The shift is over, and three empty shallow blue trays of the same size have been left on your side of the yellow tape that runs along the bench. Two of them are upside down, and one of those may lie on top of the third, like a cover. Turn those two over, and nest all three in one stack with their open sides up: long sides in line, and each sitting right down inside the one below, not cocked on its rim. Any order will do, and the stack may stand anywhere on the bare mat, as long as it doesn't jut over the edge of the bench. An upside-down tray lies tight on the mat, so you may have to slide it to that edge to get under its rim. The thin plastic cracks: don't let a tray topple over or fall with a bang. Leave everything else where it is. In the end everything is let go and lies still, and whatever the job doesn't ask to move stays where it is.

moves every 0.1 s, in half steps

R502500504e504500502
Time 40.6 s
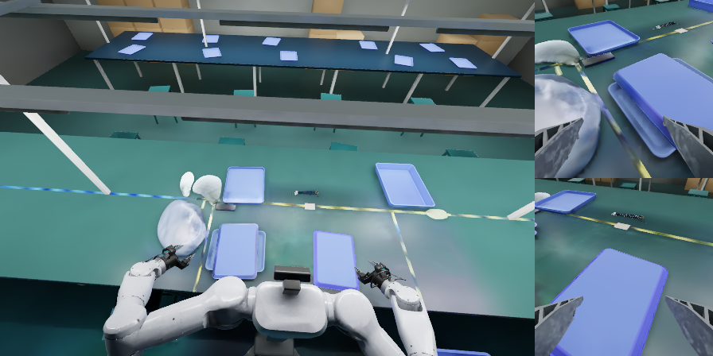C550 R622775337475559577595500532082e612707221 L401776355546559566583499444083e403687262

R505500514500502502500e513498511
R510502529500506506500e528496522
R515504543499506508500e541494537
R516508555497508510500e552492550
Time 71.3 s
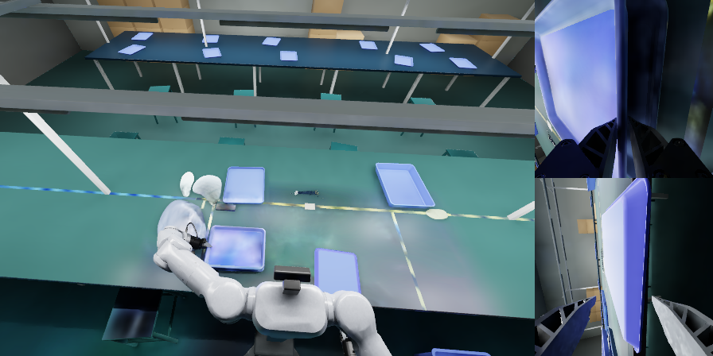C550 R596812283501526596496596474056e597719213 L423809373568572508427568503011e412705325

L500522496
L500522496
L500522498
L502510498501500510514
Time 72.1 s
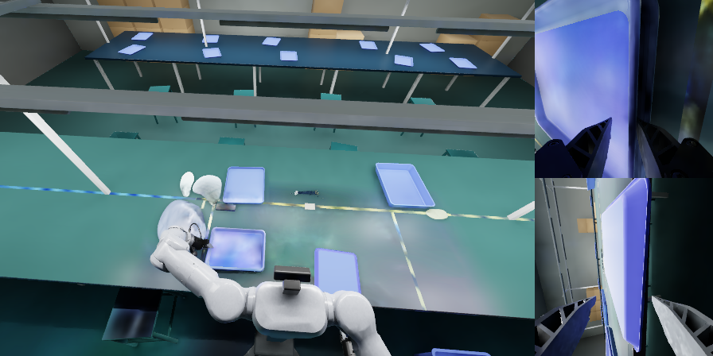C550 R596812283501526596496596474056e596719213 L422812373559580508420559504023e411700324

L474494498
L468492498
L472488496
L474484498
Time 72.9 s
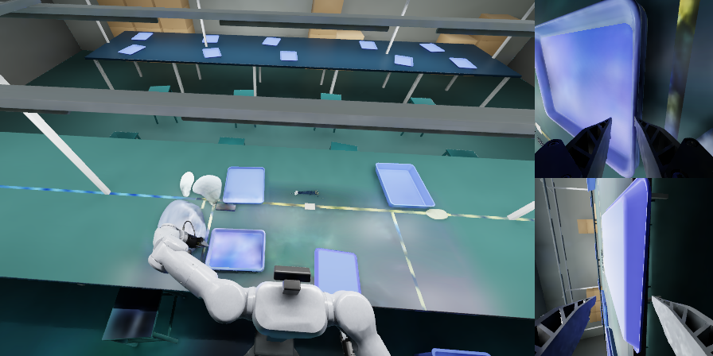C550 R596812283501526596496596474056e596719213 L417805374562578508421562504023e410699323

L504490498500500496500
L516500497500500496500
L522510494
L520518497
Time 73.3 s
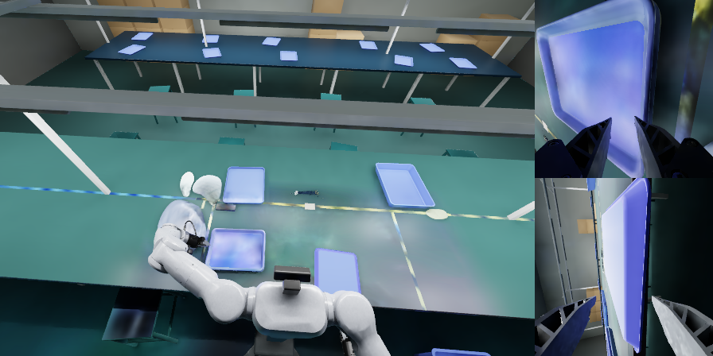C550 R596812283501526596496596474056e595719213 L420804374564576509423564504023e410699323

L510516495
L508518493
L508524495
L510530495
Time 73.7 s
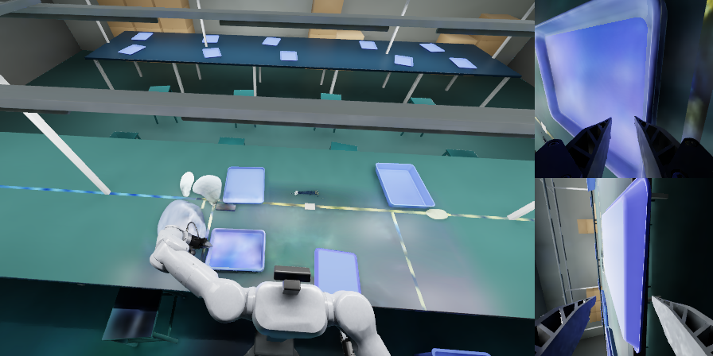C550 R596812283501526596496596474056e595719213 L423808374565576509424565504023e411701324

L506532496
L504530494
L504526494
R497508508 L502518496
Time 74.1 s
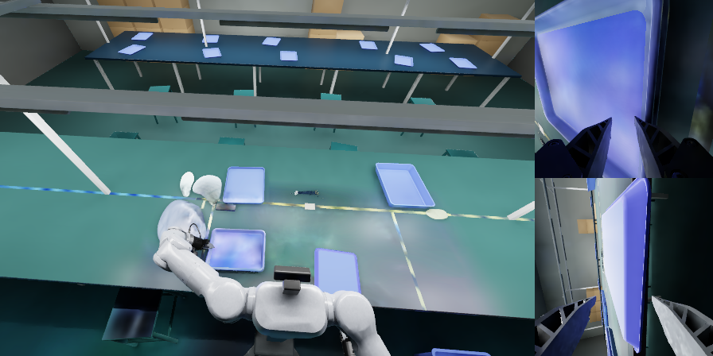C550 R596813283501526596496596474056e595719213 L425812374565575509424565504023e412704325

R495516516 L498512494
R494520523 L495510492
R494520523 L495510492
R495514514 L495510492
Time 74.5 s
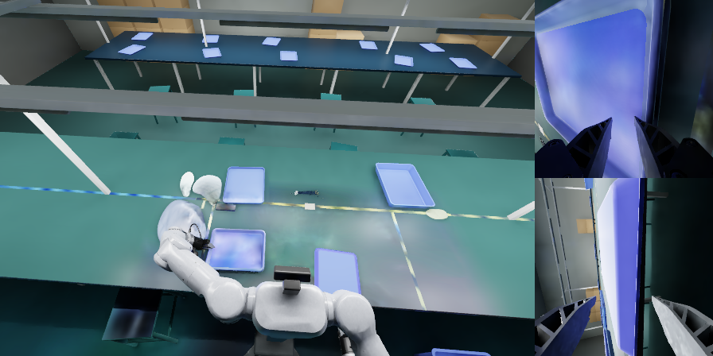C550 R595816287501526597496596474056e595723214 L425812374565575509424565504022e412704325

R499510514 L491498493
R501508518 L487488493
R504506524 L484478495
R506504526 L486474499
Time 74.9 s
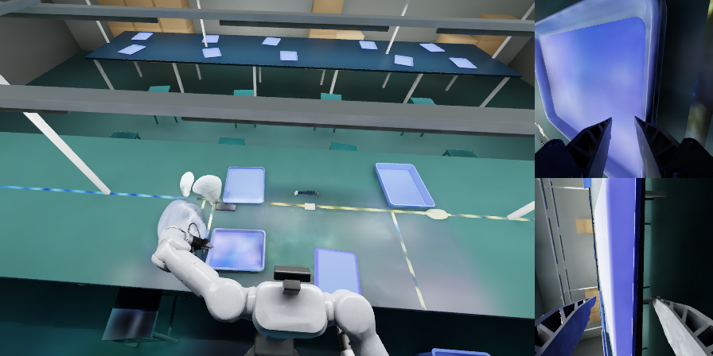C550 R595818290501527596496596473056e595724214 L423809373564576508423564504023e411701324

R506504524 L488478499
R503502518502500500490 L486480495500498500510
R503502514502500500490 L481480491500496500510
R503502514502500500494 L477480490500496500505
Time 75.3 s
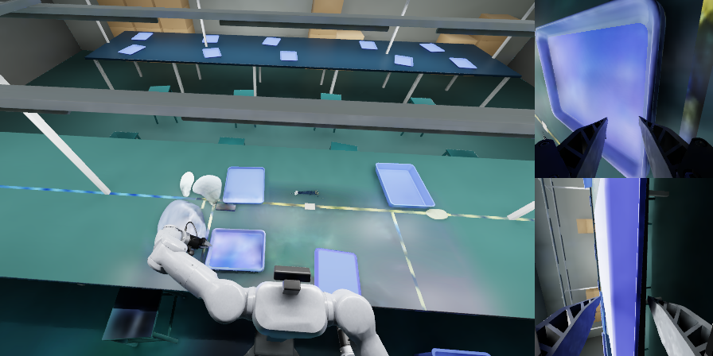C550 R596818293501526597496597474046e595726215 L421805373565576509424565503032e410698322

R503502512 L477480490
R505504512 L477480492500496502500
R505504510 L481482493
R503502508500500500489 L481484491500496500517
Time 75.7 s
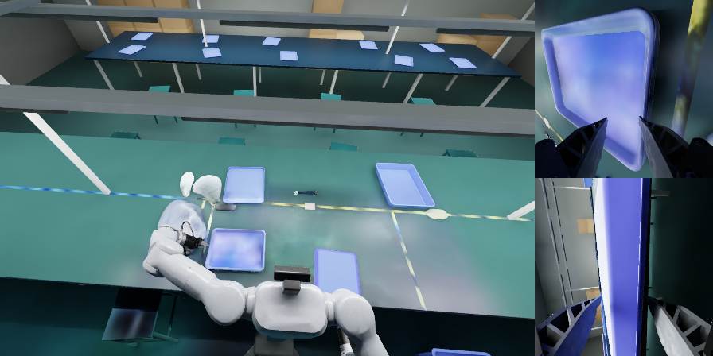C550 R596819295501526597496597474043e595727216 L417800372564576511424565502036e408696318

R502502504500500500489 L477484488500494500517
R502500504500500500494 L475486486500494500509
R502500506 L475486488
R502500506 L475484488500496502500
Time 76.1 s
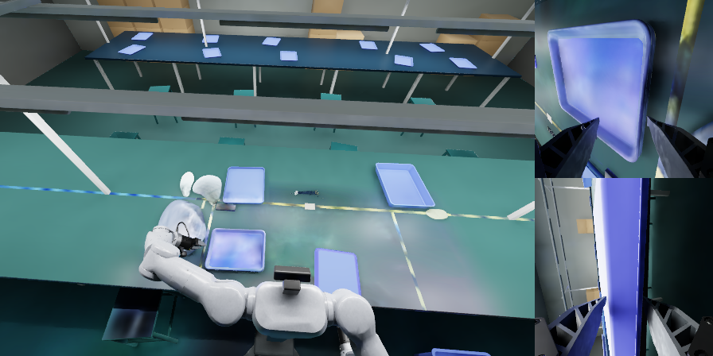C550 R596819295501526597495596474035e596727216 L413797369565575513424565500049e406695315

R502500504 L473484488502494502500e486494467
R502500506 L477484488502494500500
R502500506 L485490491
R502500504500500498490 L485490493500496500517
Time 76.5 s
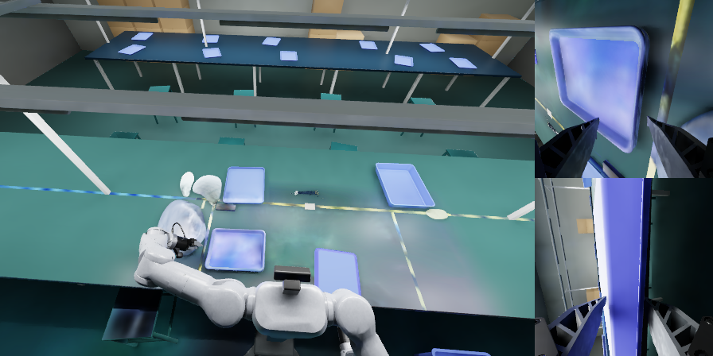C550 R596819296501526597496597474033e596727216 L409794368564575515424565498053e404693310

R502500502500500498490 L481486489500496500517
R502502500500500500494 L477486488500496500509
L477484488500494500500
R500502498 L475484488
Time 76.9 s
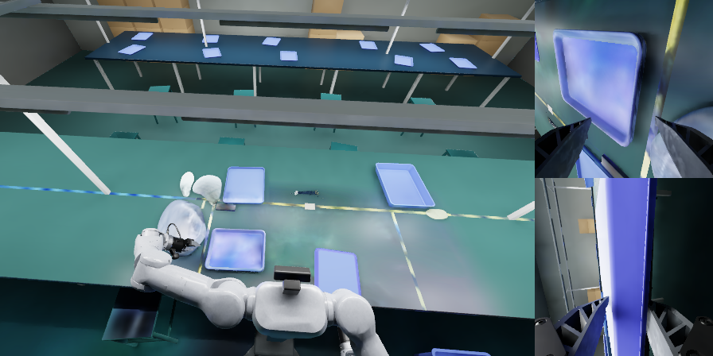C550 R596818296501525597496597475029e596727216 L405790366564575517425565496066e403693306

L477484490502496500500
R500502498498500500506 L477488490502496502500
L483492491500496500500
R500500498 L487492493500496500517
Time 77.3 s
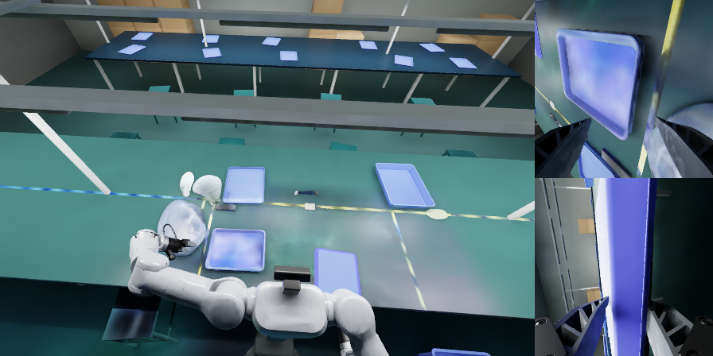C550 R596818296501525597496597475030e596727216 L402787365564575519425566494070e402692303

R500498498 L483492491500496502517
R500498500 L485492489500496500509
R500496500 L487494491
R500496500 L485496491
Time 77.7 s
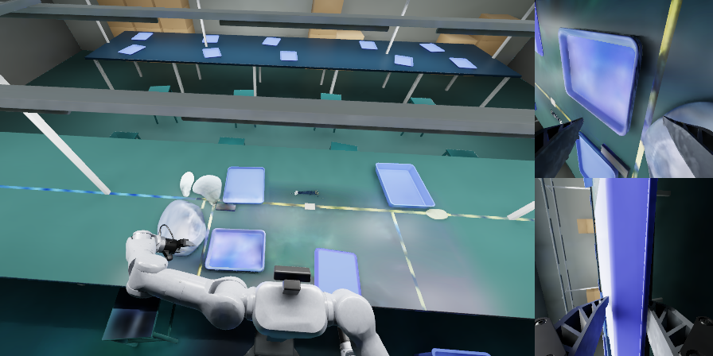C550 R596818296501526597496597474030e596726216 L400785363564574521425566493082e401691302

R500496500 L487496493
R500496500 L487496493500498502500
R500496500 L490496495
R500496500 L492496495
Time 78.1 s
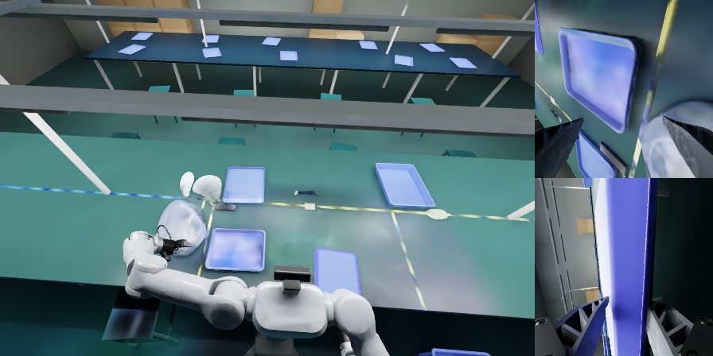C550 R596818296501526597496596474030e596726216 L398784362563574522425566492082e401690301

R500496500 L492496495500498500500
R500496500 L492498495
R500496500 L492498495
L492498497
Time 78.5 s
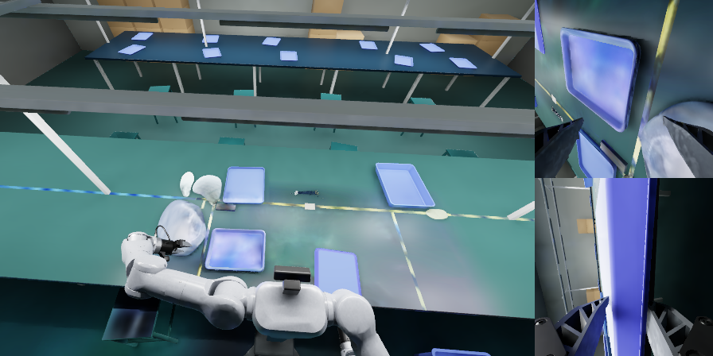C550 R596817296501526597496597474029e596726216 L397783362564574522426567492082e401690301

R500496500 L492498497498498502500
L492498495
L492498495
L492498495
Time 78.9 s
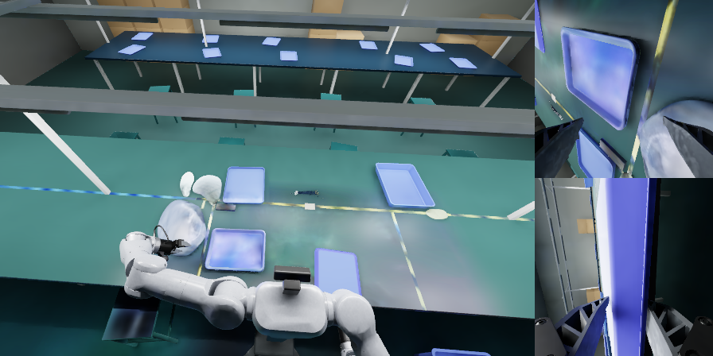C550 R596817296501526597496597474029e596725216 L396781361563574523426566491082e402689301

R500498500 L492498495500498502500
L492498495
L494500496
L498500496
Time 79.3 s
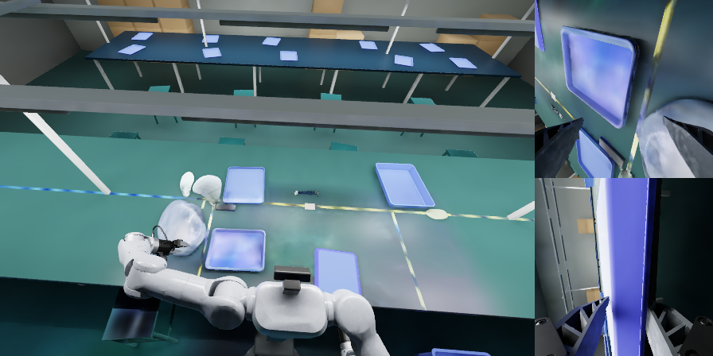C550 R596817296501526597496597474029e596725215 L394781361563574524426566490082e402688301

L498502496
L498504498
L498504498
L498504496
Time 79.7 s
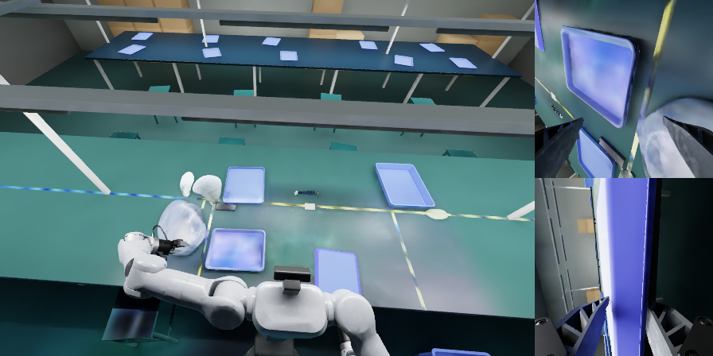C550 R596817296501526597496597474029e596725215 L394780361563574524425566491082e402688301

L498504496
hold
hold
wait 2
R500452506510500497490
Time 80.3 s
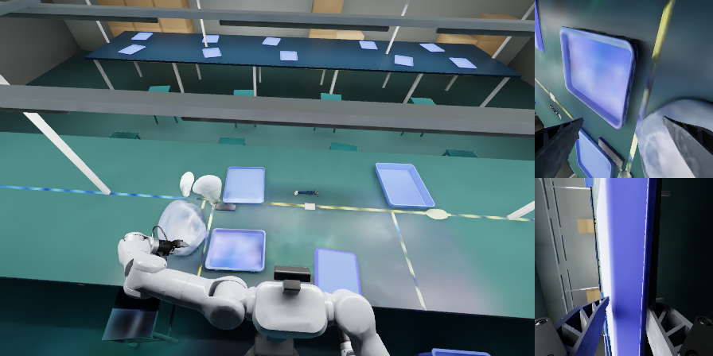C550 R596817296501526597496597474029e596725215 L394781361562575523425566490082e402688301

R503404514520500497490
R503386518522500496488
R503388520522500496492
R502390528526498496487
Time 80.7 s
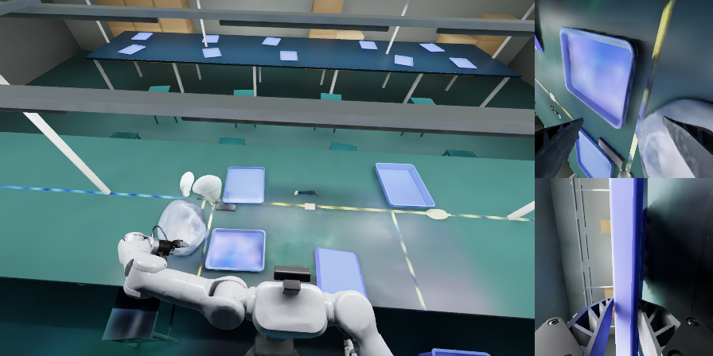C550 R597792301502508600499600492017e598714213 L394781361562575523425566490082e402688301

R505392534528498496489
R505394544528500496485
R506398550528500496487
R508414556523502490490
